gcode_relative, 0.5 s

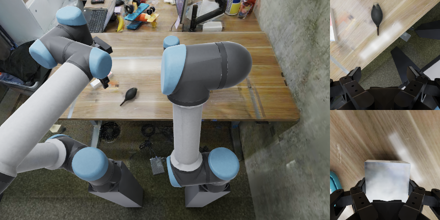R 518 -61 45, 0 0 -100, -83 56 0, 67. L 325 247 295, -3 1 -100, -67 -74 1, 85. Camera -198 -48 918, 52 2 -86, 0 -100 -2

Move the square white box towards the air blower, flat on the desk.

T1 G91 G1 X-11.1 Y41.0 Z-6.8 A0.0 B-0.1 C-2.4 S56.0
